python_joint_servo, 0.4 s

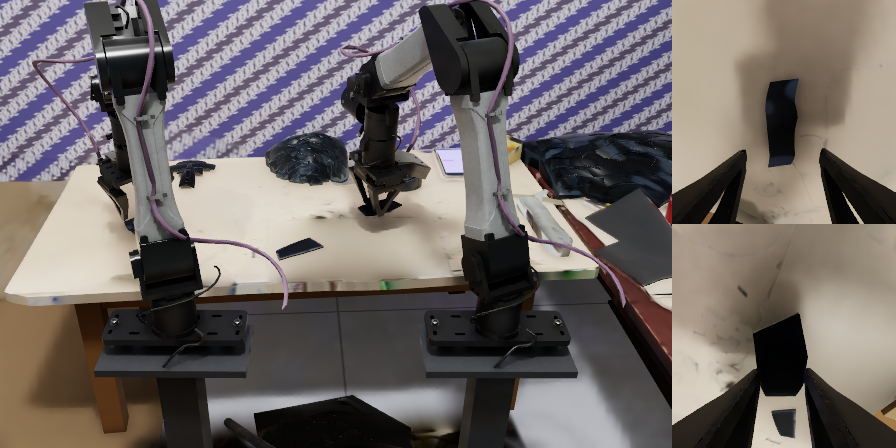R joints 26 110 75 -51 0 88, 325 -70 53, 6 3 -100, -88 -47 -7, 37. L joints 22 101 64 -46 0 -20, 307 351 55, 11 5 -99, 66 -75 3, 61. Camera -800 3 677, 86 0 -51, 0 -100 0
right.servo_j([0.454, 1.917, 1.304, -0.885, -0.004, 1.536])
right.gripper.move(0.037)
left.servo_j([0.378, 1.762, 1.110, -0.800, -0.006, -0.348])
left.gripper.move(0.061)

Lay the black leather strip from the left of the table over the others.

right.servo_j([0.488, 2.007, 1.342, -0.876, -0.005, 1.533])
right.gripper.move(0.032)
left.servo_j([0.388, 1.886, 1.156, -0.803, 0.004, -0.321])
